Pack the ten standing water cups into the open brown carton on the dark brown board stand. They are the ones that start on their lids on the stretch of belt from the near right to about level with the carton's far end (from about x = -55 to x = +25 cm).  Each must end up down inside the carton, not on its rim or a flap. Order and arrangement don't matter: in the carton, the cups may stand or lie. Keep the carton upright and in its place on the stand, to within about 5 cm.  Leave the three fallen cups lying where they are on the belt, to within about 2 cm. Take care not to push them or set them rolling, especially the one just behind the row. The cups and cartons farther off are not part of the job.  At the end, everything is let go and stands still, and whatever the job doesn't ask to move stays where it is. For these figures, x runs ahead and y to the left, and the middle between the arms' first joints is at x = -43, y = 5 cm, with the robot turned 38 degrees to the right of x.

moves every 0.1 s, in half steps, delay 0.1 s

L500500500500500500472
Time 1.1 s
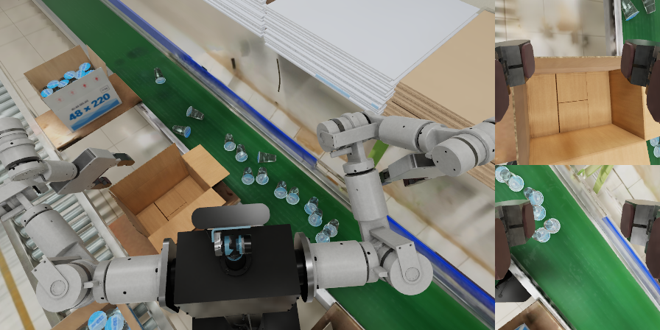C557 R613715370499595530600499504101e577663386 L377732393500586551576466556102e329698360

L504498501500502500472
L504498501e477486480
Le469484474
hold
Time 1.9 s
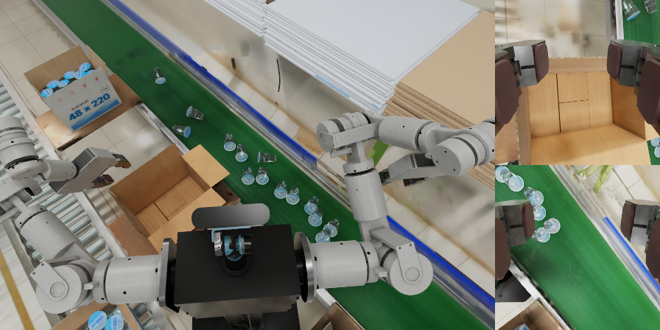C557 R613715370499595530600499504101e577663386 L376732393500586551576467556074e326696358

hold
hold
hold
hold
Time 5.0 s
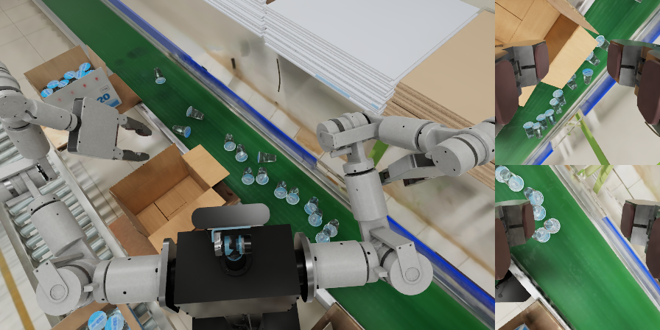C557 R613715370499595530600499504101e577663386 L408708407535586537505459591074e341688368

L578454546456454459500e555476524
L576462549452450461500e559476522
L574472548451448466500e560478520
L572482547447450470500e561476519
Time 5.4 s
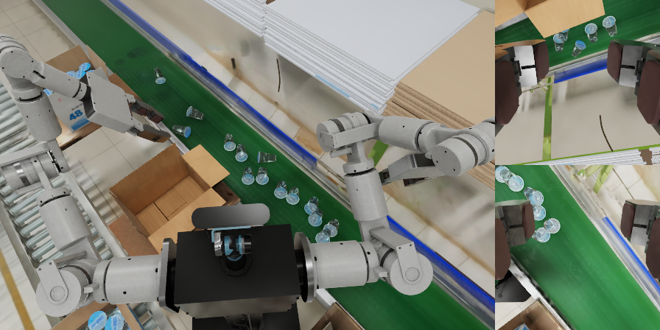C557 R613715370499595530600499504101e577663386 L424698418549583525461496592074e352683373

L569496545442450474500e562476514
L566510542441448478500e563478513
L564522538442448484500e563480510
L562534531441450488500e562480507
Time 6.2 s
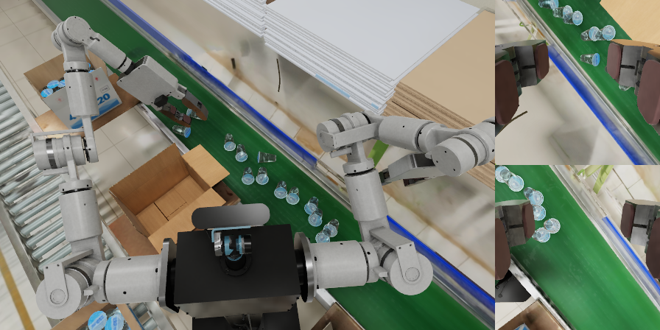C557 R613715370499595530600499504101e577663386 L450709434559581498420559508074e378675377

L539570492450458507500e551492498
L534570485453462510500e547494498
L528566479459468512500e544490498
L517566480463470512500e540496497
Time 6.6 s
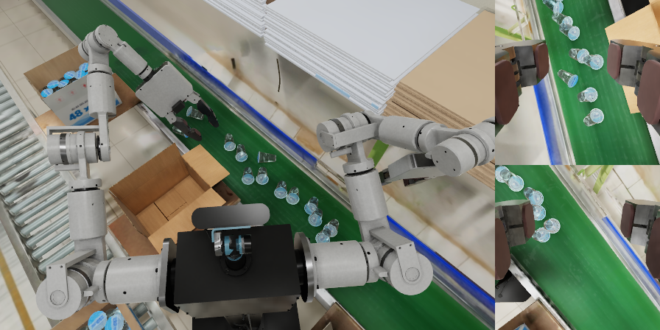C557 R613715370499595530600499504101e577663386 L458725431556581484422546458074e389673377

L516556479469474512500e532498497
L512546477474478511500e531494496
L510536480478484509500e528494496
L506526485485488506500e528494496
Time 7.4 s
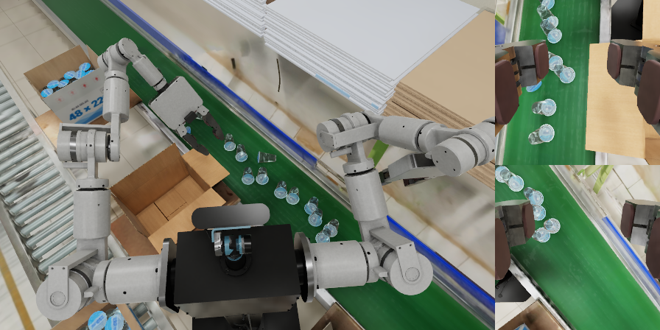C557 R613715370499595530600499504101e577663386 L461738426553582476430525433074e396671376

Le508508503
Le508506503
L506506502499498502500e506500499
L522520511498490503500e511500498
L543538520494482505500e521498496
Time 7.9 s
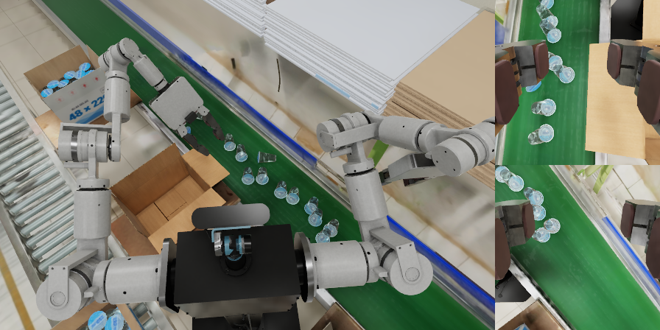C557 R613715370499595530600499504101e577663386 L462739427552582476431524432074e398670376

L563552520491474508500e529500494
L575568517489470512500e536500492
L590580507486468512500e542512494
L598590499488468513500e549514492
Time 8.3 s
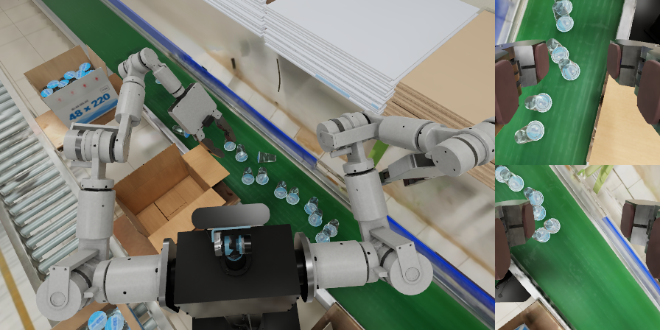C557 R613715370499595530600499504101e577663386 L476751432550584482446514417074e404669374

L598600486488468516500e547506488
L603598470489470514500e548508486
L600592463492474511500e545506486
L595582454493480510500e542510487
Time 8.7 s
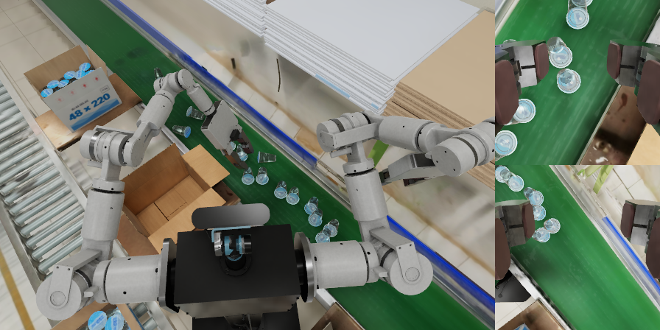C557 R613715370499595530600499504101e577663386 L496773430544589486468502405074e413670371

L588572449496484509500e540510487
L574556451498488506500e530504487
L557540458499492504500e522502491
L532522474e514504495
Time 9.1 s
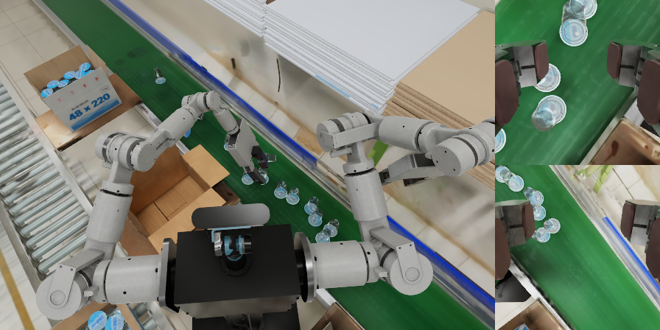C557 R613715370499595530600499504101e577663386 L513787420540591489479497402074e420671369

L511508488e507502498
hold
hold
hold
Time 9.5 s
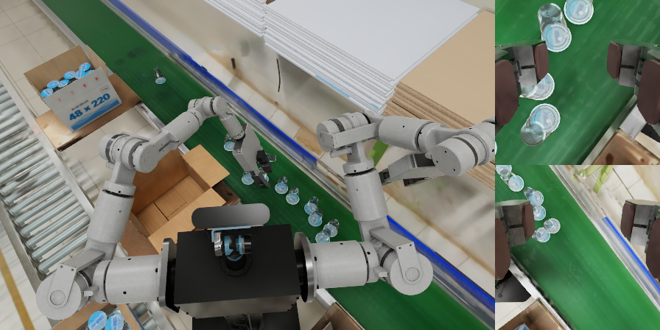C557 R613715370499595530600499504101e577663386 L516789417540591489480497402074e422671368

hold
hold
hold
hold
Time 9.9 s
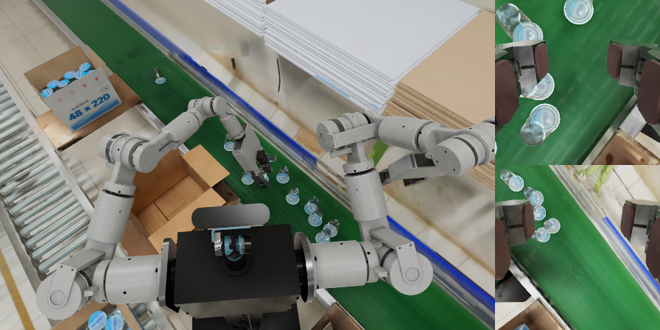C557 R613715370499595530600499504101e577663386 L516789417540591489480497402074e422671368

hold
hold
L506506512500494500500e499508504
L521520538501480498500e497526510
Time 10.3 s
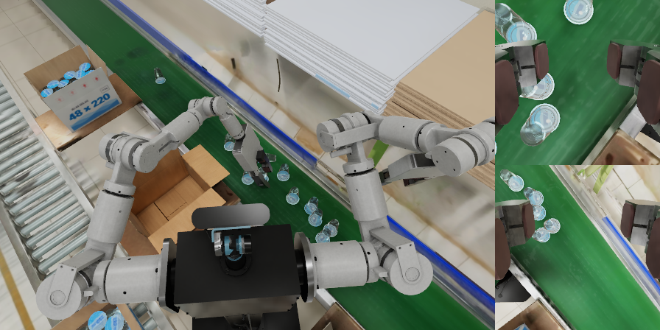C557 R613715370499595530600499504101e577663386 L516789418540591489481497402074e422672368

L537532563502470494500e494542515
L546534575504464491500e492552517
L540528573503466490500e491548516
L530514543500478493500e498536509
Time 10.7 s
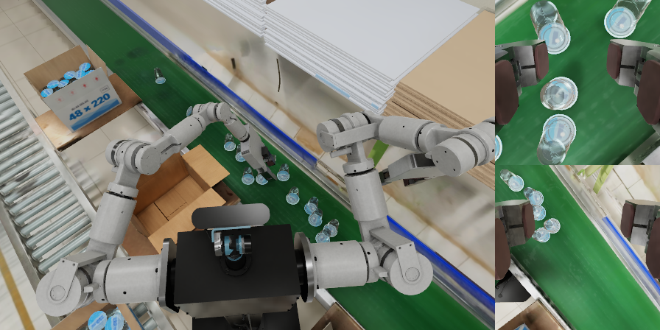C557 R613715370499595530600499504101e577663386 L524796431545590502504500400074e421679371

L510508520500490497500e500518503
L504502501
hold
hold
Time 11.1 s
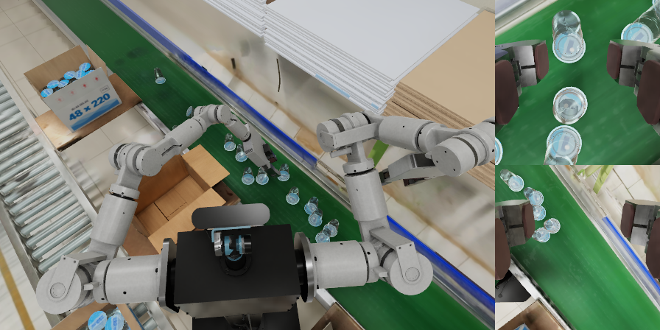C557 R613715370499595530600499504101e577663386 L527797436547588505512500401074e420684372

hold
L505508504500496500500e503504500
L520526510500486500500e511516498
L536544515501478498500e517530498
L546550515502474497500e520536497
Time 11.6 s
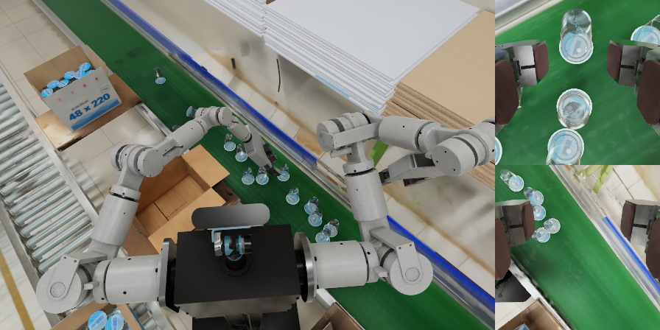C557 R613715370499595530600499504101e577663386 L530802440546588511522501402074e422686372

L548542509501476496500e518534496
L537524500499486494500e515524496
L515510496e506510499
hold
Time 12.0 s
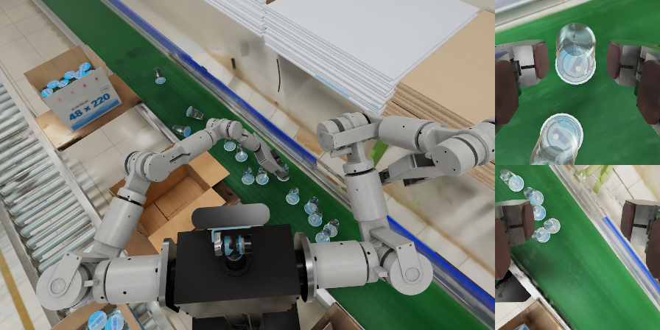C557 R613715370499595530600499504101e577663386 L537808440547587516533500406074e424691371

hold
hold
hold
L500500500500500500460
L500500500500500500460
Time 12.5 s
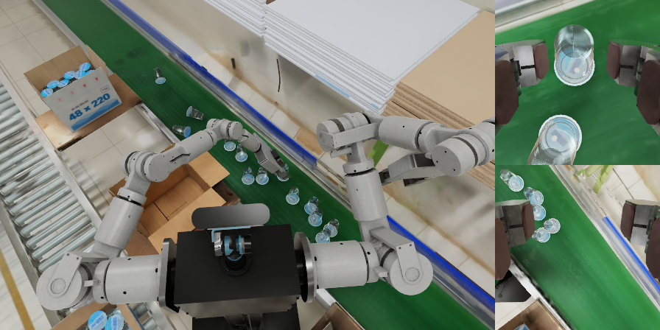C557 R613715370499595530600499504101e577663386 L538808440547587516533500406059e424691371

L500500500500500500468
L500498500500500500477
L500498500500500500487
L500500500500500500495
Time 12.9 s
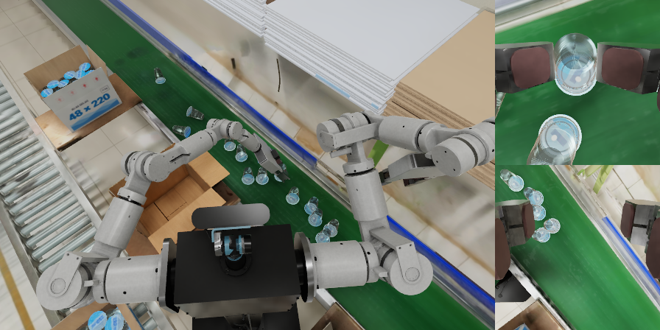C557 R613715370499595530600499504101e577663386 L537808440547587516533500406009e424691371

L500500500500500500495
L500500500500500500495
L486466509500502500495e488480503
L450376527502508497495e444434511
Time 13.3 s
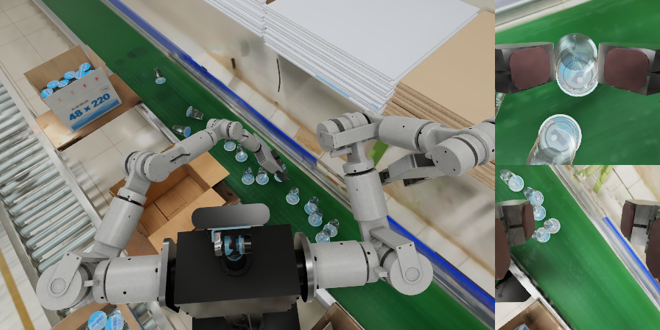C557 R613715370499595530600499504101e577663386 L537808439547587515533499405008e422689371

L416268539508516493495e393382509
L406202525512522487495e370360493
L412210501515522486495e375370476
L442302487513516492495e416416475
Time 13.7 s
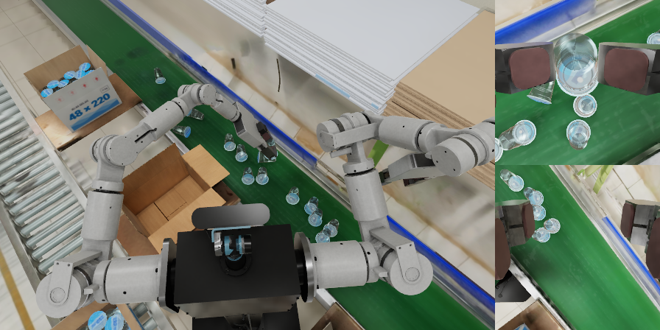C557 R613715370499595530600499504101e577663386 L520759444554583514521503402008e404669372

L475412496508506496495e465464486
L498484499
hold
hold
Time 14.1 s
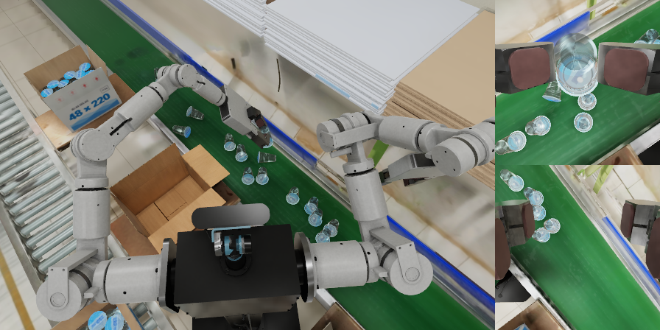C557 R613715370499595530600499504101e577663386 L515741442557581514515507401008e394659369

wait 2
L478504486499504504495e488496499
L419516451499520512495e448490496
L348524406500540520495e399484491
L286522372504554525495e357482477
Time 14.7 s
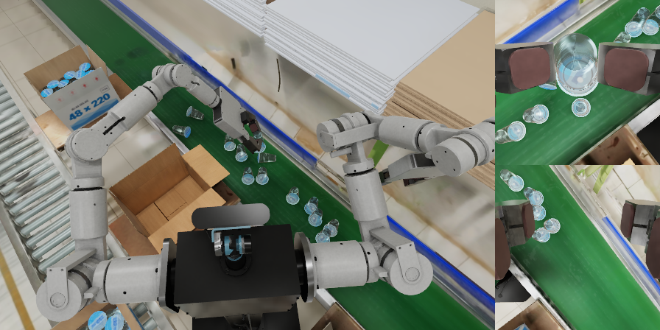C557 R613715370499595530600499504101e577663386 L498746431551586505498507400008e382658367

L249516348507566528495e333488462
L234508345510572527495e332500446
L239506358511568526495e341510435
L263506386512558524495e362518431
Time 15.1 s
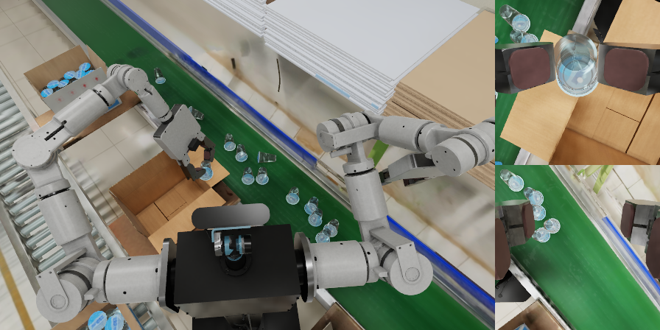C557 R613715370499595530600499504101e577663386 L448749401532594490451507413008e354657360

L314504418511546518495e395522441
L386502455509526512495e434516458
L461500486503508502495e473506482
L494500498
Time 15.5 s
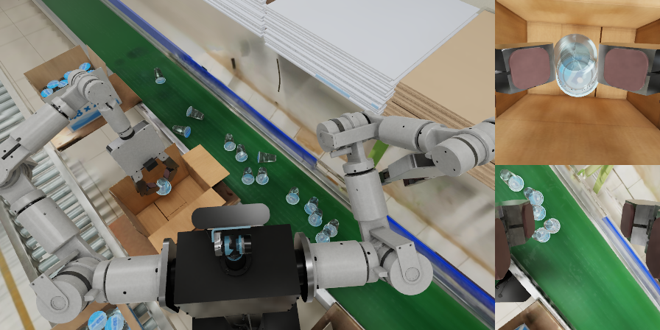C557 R613715370499595530600499504101e577663386 L414750387517598489428505431008e334660349

hold
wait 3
L501526516502502501495e504508511
L502598554505508506495e516534535
L503672582507516510495e528564559
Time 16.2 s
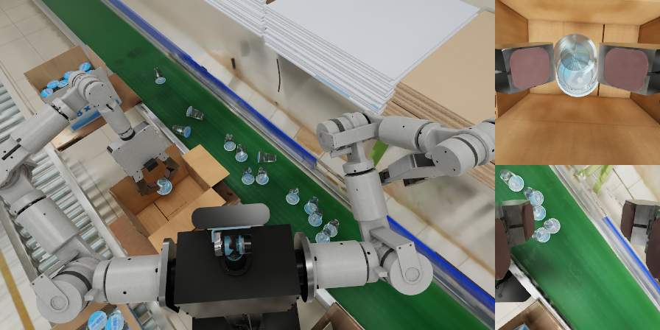C557 R613715370499595530600499504101e577663386 L415755390517598491427507432008e335663351

L501712578509524512495e532586567
L502700554507526510495e529586554
L504634525504518505495e522558534
L503558502499508502495e508526513
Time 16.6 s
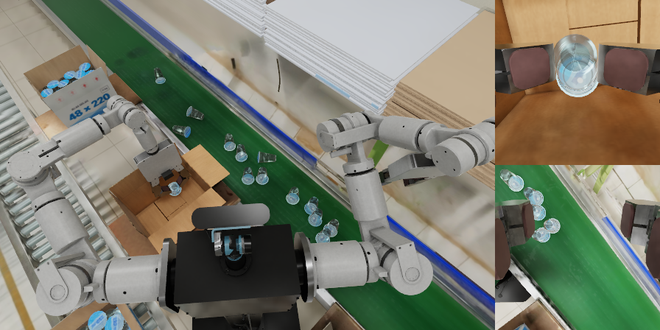C557 R613715370499595530600499504101e577663386 L415794405508600496416504446008e340677362

L500510497
hold
hold
hold
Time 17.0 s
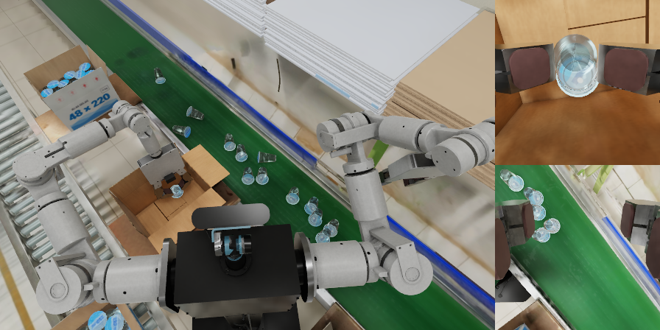C557 R613715370499595530600499504101e577663386 L415798405508600495415504448008e341679364

L500500500500500500540
L500500500500500500540
L500498500500500500540
L500498500500500500531
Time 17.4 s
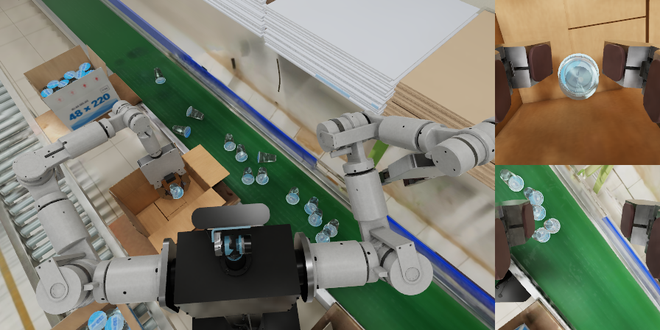C557 R613715370499595530600499504101e577663386 L415798405508600495415504448052e341679364

L500500500500500500522
L500500500500500500506
hold
hold
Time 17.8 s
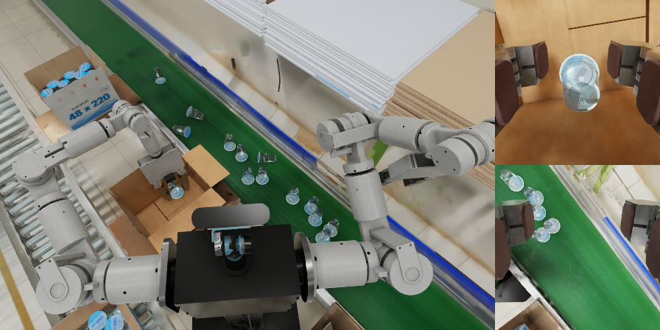C557 R613715370499595530600499504101e577663386 L415798405508600495415504448077e341679363

hold
hold
hold
L505468504501492498500e501484496
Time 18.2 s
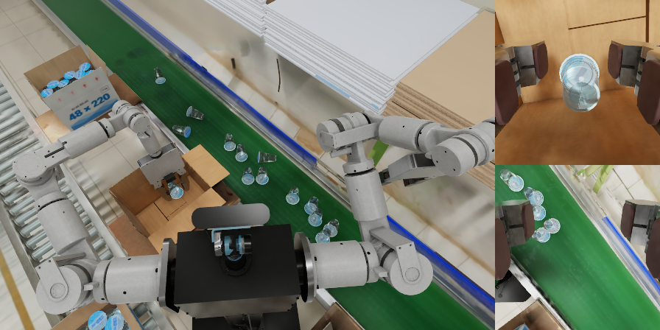C557 R613715370499595530600499504101e577663386 L415798405508600495415504448078e342678363

L516382505500474497500e505442484
L534284495499458494500e512398467
L548226469498452489500e515374446
L550218437500458487500e516374432
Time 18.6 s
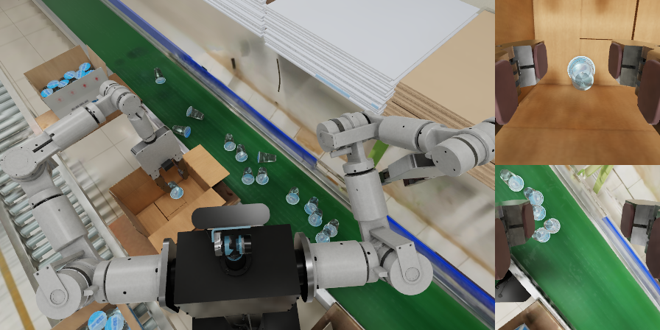C557 R613715370499595530600499504101e577663386 L420766403512599496430506429078e343665359

L541262423501468488500e513396432
L527348440500482493500e509434452
L510442477e507474480
L502490497
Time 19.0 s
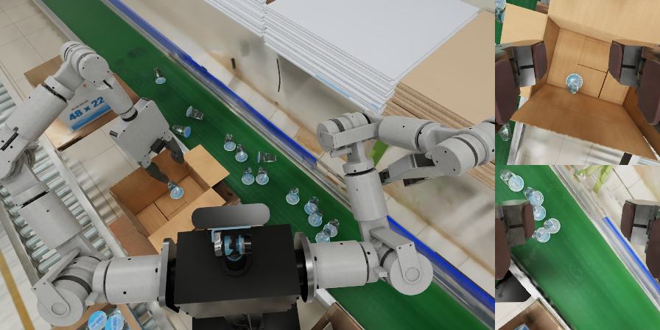C557 R613715370499595530600499504101e577663386 L428724390520598498446509417078e346646347

hold
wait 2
L510506507498496499500e504502505
L539522532494482495500e522506521
L573544565487462490500e547514540
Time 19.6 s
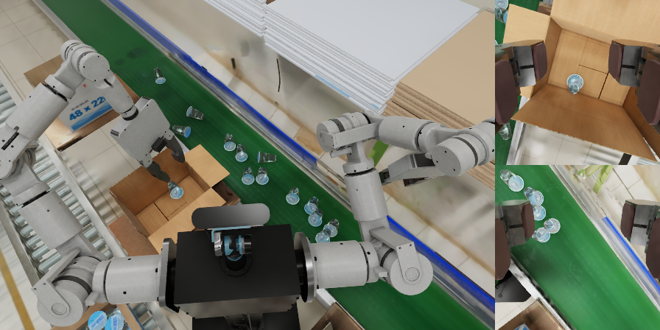C557 R613715370499595530600499504101e577663386 L430725391521598498449509414078e348646349

L599570597481446488500e569524557
L612596624480436490500e590536570
L614618648482428491500e603550573
L610632663486424492500e611562569
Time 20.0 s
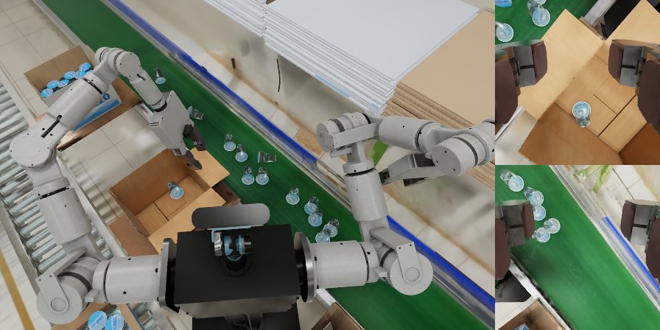C557 R613715370499595530600499504101e577663386 L452741415531595497491500400078e363652361

L596638665491424496500e613572560
L584634658496432495500e608576549
L574618641502442494500e598574536
L559594617504450495500e585566524
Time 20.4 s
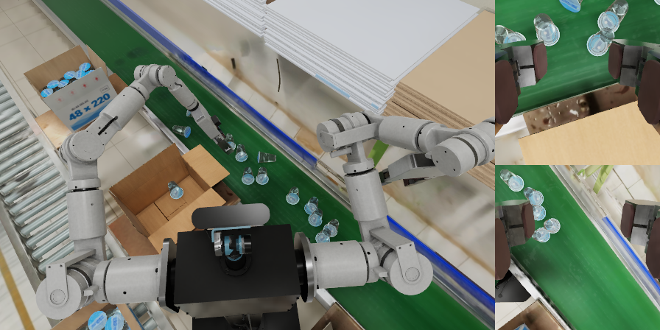C557 R613715370499595530600499504101e577663386 L473768451534593511545494411078e386666372

L546566582504466495500e568552513
L528538546504482498500e540532507
L509516514500494500500e516514502
L503502502
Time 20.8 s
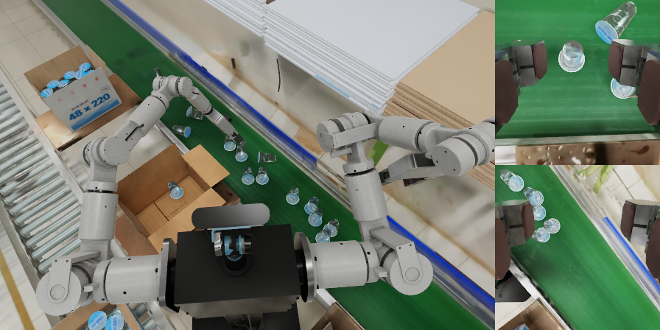C557 R613715370499595530600499504101e577663386 L481780466533592521564494424078e397676376

hold
hold
hold
L506562509501488506500e528522503
L520670520499470514500e583576503
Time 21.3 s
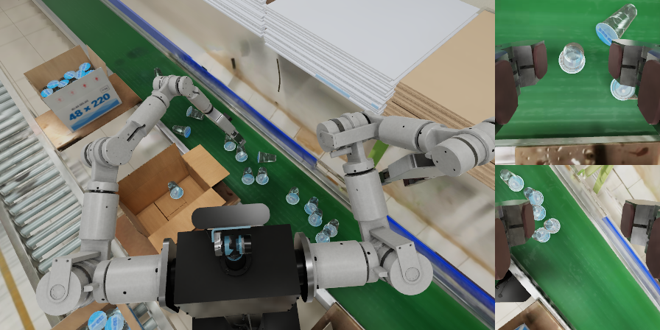C557 R613715370499595530600499504101e577663386 L481781468532592523566495425078e400678376

L528684509499474514500e597590498
L516594495501490508500e548546496
L508518493
hold
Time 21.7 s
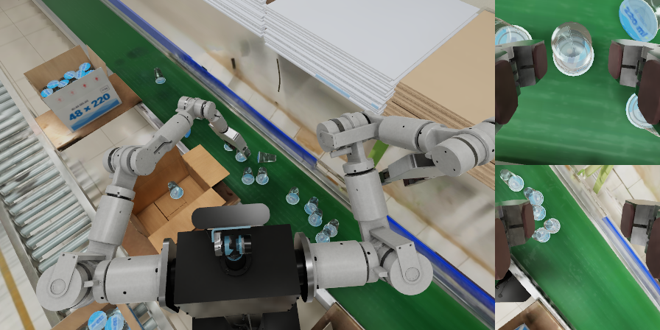C557 R613715370499595530600499504101e577663386 L485809468522594526576500435078e413689376

hold
hold
L500500500500500500460
L500498500500500500460
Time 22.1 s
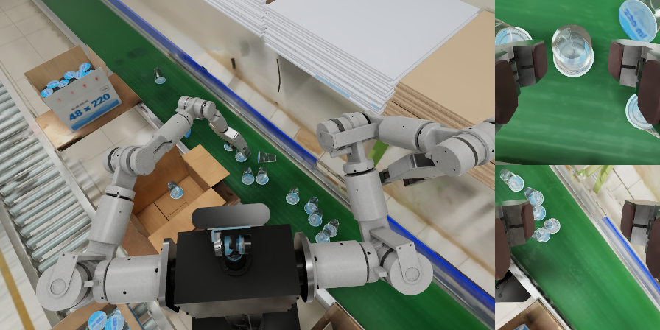C557 R613715370499595530600499504101e577663386 L485808469522594526576500435061e413689376

L500498500500500500467
L500498500500500500471
L500500500500500500486
L500500500500500500495
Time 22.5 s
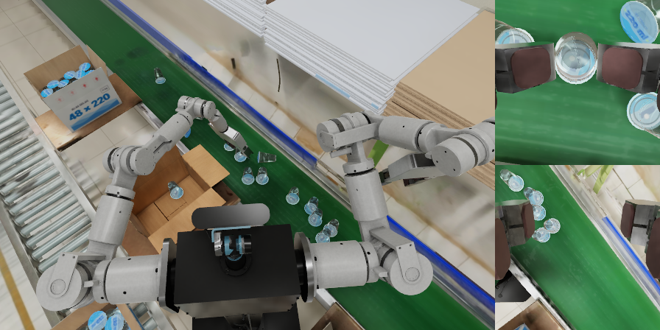C557 R613715370499595530600499504101e577663386 L485808469522594526576501435010e413689376

L500498500500500500495
L500500500500500500495
L484476498497502500495e486484502
L442412487494506501495e444434501
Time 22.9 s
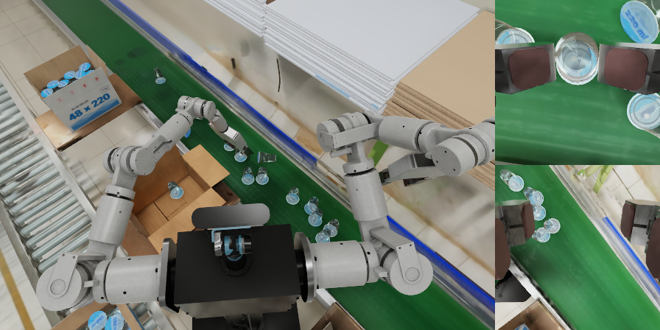C557 R613715370499595530600499504101e577663386 L485807468522594525576500435008e410686375

L412330467496512499495e392374491
L401266443500518497495e360342467
L419244414504526495495e356344439
L433268412509528494495e376372429
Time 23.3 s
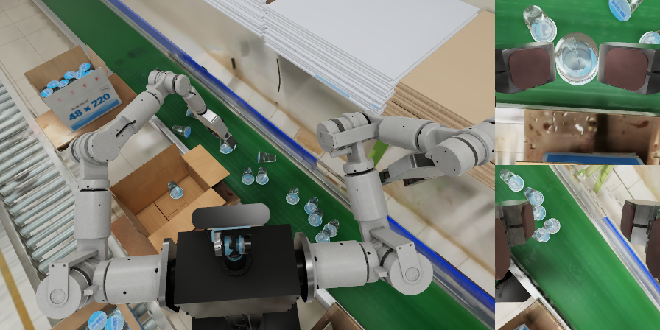C557 R613715370499595530600499504101e577663386 L467770458525595520568498427008e391665371

L464350438510520497495e421422445
L485440476506506499495e470472477
L498488496
hold
